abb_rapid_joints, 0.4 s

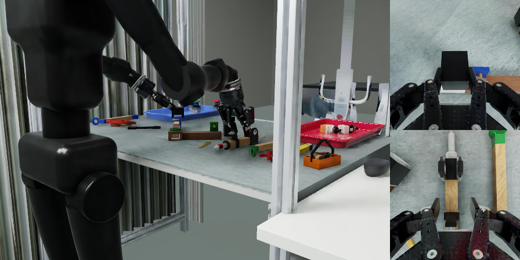R joints -26 -13 24 -78 65 26 75, 470 -223 50, 35 -3 -94, -9 -100 0, 51. L joints -48 28 -67 -52 -36 -23 -10, 542 172 87, 57 -56 -59, -70 -71 0, 41. Camera -503 -952 289, 71 68 -19, 69 -72 -1
T_ROB_R: MoveAbsJ [-26.4,-13.2,24.3,-78.2,64.6,25.7,74.9], vmax, fine, tool0;
T_ROB_R: g_MoveTo 51.3;
T_ROB_L: MoveAbsJ [-48.4,28.3,-67.4,-51.6,-36.1,-23.2,-9.7], vmax, fine, tool0;
T_ROB_L: g_MoveTo 41.2;

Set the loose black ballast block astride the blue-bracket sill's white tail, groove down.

T_ROB_R: g_MoveTo 50.5;
T_ROB_L: MoveAbsJ [-48.7,26.6,-68.3,-46.8,-37.4,-25.6,-7.3], vmax, fine, tool0;
T_ROB_L: g_MoveTo 0.4;
